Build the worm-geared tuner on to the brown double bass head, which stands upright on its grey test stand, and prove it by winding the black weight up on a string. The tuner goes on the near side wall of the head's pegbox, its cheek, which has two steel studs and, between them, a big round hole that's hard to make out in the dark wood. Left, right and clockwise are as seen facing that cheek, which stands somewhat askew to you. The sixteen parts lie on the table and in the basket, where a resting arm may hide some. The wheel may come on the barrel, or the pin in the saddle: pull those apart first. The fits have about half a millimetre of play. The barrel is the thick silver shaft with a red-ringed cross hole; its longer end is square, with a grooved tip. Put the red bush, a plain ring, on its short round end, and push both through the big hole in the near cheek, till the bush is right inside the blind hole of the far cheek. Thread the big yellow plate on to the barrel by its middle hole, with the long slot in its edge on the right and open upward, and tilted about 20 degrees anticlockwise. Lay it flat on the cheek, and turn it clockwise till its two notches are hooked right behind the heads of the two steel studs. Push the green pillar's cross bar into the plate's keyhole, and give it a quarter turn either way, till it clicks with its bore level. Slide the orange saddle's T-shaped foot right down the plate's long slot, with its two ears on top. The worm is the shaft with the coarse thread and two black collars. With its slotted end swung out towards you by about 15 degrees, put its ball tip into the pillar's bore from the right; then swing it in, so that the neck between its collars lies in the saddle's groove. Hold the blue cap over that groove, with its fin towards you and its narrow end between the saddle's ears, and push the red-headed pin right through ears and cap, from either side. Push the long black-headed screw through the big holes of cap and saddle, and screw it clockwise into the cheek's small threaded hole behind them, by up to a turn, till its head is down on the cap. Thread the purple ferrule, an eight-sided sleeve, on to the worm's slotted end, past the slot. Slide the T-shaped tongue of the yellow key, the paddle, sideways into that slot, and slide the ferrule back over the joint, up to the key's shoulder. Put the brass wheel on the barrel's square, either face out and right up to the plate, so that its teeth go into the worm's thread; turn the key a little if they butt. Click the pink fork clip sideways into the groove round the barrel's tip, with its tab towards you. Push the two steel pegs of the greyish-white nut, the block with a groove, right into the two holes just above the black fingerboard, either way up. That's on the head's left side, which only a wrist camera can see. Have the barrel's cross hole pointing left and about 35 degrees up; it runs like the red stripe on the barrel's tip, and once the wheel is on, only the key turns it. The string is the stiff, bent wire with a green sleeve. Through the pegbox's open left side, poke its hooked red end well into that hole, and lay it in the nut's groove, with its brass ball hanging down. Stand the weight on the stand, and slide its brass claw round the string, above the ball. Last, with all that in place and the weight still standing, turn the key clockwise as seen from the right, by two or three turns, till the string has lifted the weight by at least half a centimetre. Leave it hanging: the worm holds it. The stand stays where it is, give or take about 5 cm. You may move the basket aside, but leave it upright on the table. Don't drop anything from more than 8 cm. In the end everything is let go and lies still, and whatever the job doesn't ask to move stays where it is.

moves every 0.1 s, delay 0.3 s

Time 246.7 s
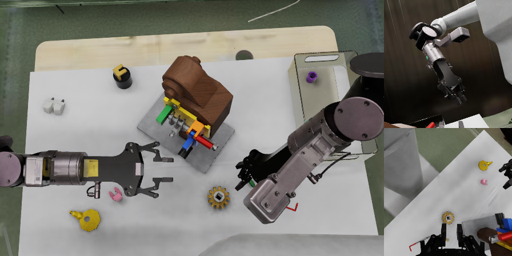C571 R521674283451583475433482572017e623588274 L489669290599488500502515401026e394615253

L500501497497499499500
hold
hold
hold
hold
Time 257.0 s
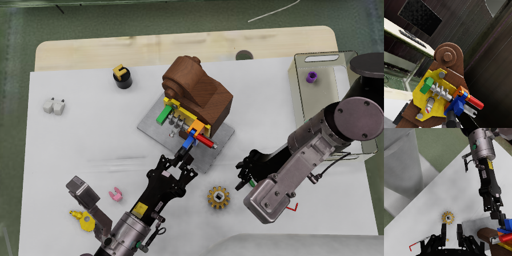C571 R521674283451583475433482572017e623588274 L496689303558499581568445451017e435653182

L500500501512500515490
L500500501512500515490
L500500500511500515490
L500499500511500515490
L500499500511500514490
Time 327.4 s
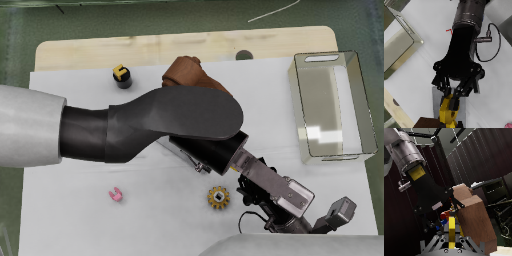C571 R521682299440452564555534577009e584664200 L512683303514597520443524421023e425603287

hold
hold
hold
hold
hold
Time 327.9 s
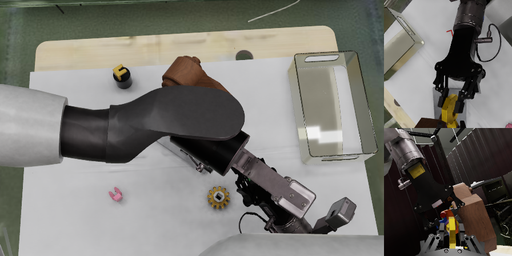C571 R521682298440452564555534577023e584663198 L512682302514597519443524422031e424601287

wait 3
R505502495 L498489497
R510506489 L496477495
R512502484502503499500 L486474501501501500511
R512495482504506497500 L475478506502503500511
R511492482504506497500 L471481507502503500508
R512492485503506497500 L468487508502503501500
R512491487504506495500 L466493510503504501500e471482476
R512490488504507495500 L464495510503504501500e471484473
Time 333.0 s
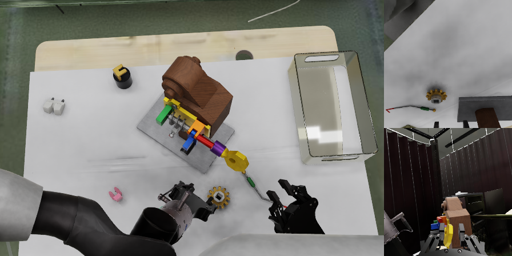C571 R536676285445452568573512567023e582655183 L505717287530587539419501559042e415623275

L508505498
L507505498500501500500
L506505499
L507504499
L507504498500501500500
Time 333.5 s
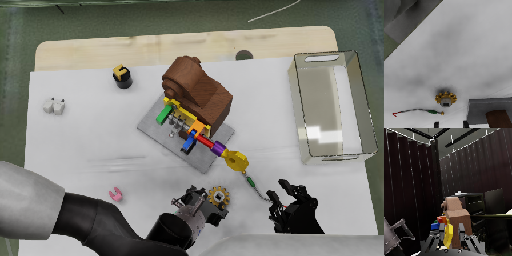C571 R536676285445452568573512567023e582655183 L509720286530587539420500561042e419627277

L504503499
L501502500
hold
hold
hold
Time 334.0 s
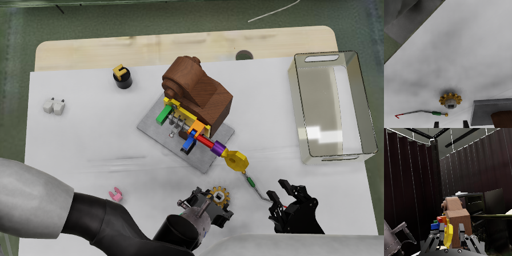C571 R536676285445452568573512567023e582655183 L511721286531587539421500562042e422629278

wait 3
L502509504
L505518507501499500500
L504520508
L504517505
L503514506
L502508503
L502505503
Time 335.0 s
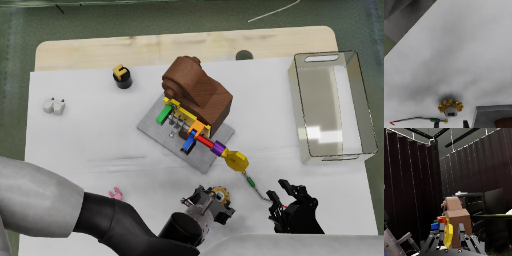C571 R536676285445452568573512567023e582655183 L513728289530586540421500561042e425632278

L502506503
L502506503
L502506503
L503506504
L503506504
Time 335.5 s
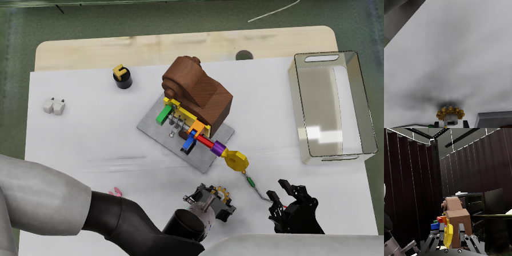C571 R536676285445452568573512567023e582655183 L513732290530587540421500561042e427634278

L502504503
L501501501
hold
L500500501501500500460
L500500501501500500460
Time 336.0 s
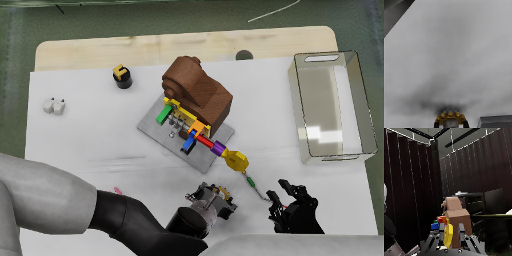C571 R536676285445452568573512567023e582655183 L515734291530586540421500561042e428635278

L500501500500499500471
L500501500500499500477
L499501500500500500477
L499500500500500500477
hold
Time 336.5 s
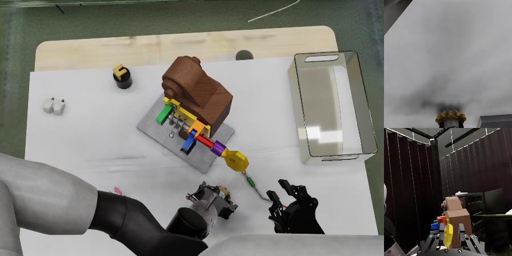C571 R536676285445452568573512567023e583654182 L515734292531586541421499561024e427634278

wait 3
R507494497500500501500 L497489500
R515488493500499502500 L496477500499499499490
R510491494 L489471505500495494490
R502497497 L480472508501492489490
L481481506501493491490
L480484505501492490490
L478482506501490486490
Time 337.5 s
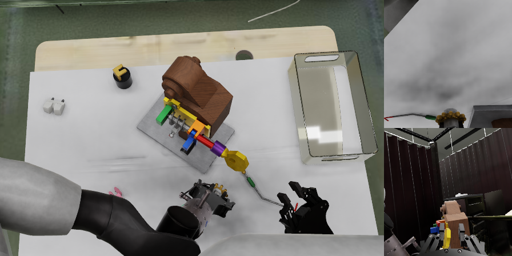C571 R539673283446451568573514568023e586653181 L509724293535583543417507555024e418629274

L474484507500488486490
L477485505500488486490
L481486504501489486490
L482487504501489486490
L484488504501488486490
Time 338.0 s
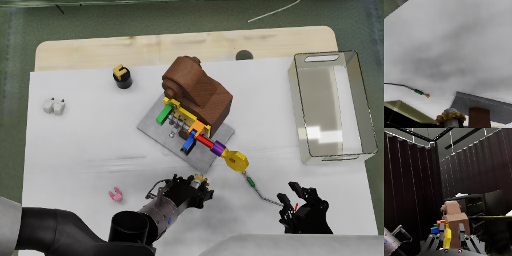C571 R539673283446451568572513568023e586653181 L498716296546572553412528539024e403624262

L486488504500488485490
L488488503500489485490
L487489504501489486490
L487490504501488486490
L487490504501488486490
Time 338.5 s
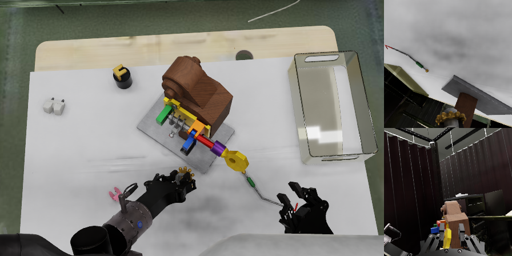C571 R539673283446451568572513568023e586653181 L492709298551559563416549523024e396622252

L488490503501489486490
L488490504501489486490
L488490504501489485490
L489490504501489485490
L488491503500488486490
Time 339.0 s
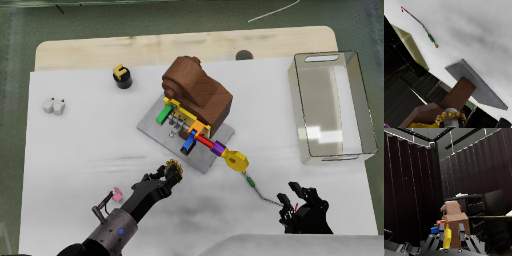C571 R539673283445451568572513568023e586653181 L486703300550543575429570508024e393623245

L489490503500488486490
L490489503501489486490e499510482
L490489504502489486490e500511481
L489492503501488485490
L492492502501489485490
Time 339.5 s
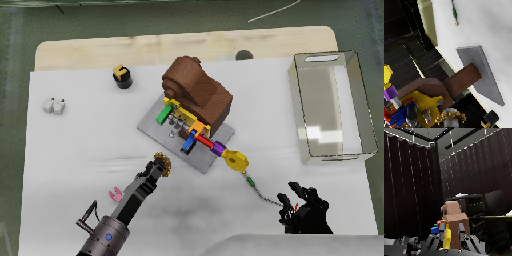C571 R539673283445451568572513568023e586653181 L480697302543529585451587496024e393626239

L495491502501489486490
L495491503501489486490
L498492502501489485490
L500494501501489485490
L504495500501489485490
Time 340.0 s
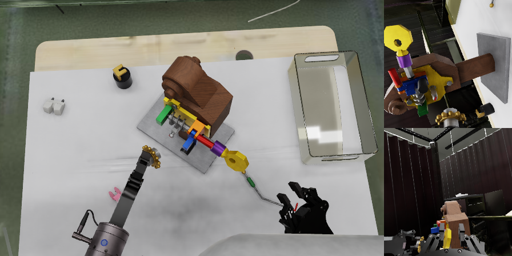C571 R539673283445451568572513568023e586653181 L475693303530517594477597490024e395633232

L506496500501489485490
L510498501500492488490e515522485
L512499502500495493490e513517489
L510499502500497496490
L508499502501498497490
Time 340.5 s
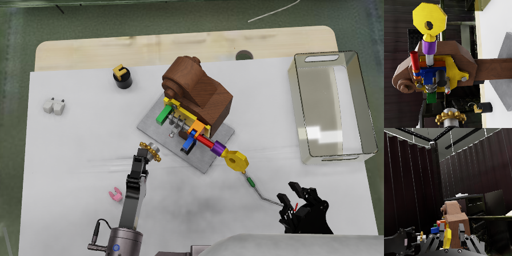C571 R539673283445451568572513568023e586653181 L477691304515510598504599490024e400642226

L507499502501497497490
L507499502500497497490
L508499502500498497490
L506499502501498497490
L503499502
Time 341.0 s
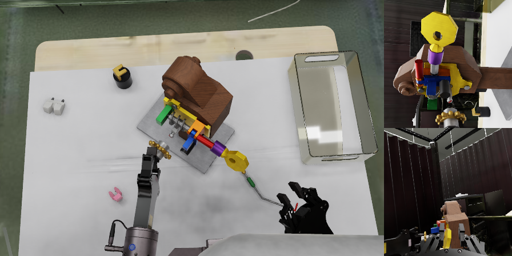C571 R539673283446451568572513568023e586653181 L481691305511509599510599490024e405648224

hold
hold
hold
hold
hold
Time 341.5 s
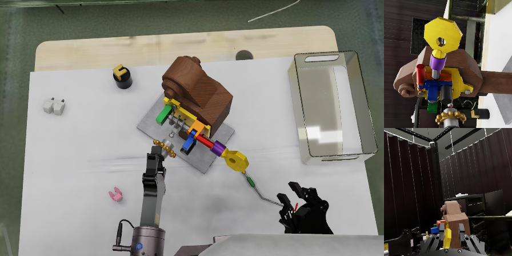C571 R539673283446451568572513568023e586653181 L483690305509508599513599491024e407650224

hold
L500500502499501499490
L501501504498501498490
L501500506499500497490
L501500506499500497490
L500500504
L500499502
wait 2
